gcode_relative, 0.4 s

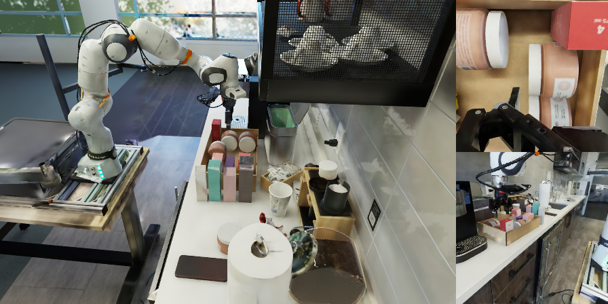R 578 204 144, 0 0 -100, -1 100 0, 87. Camera 729 -1108 862, -10 83 -55, 99 12 0

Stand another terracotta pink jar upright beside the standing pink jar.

G91 G1 X-0.5 Y-0.1 Z-46.8 A0.0 B0.0 C0.0 S87.6
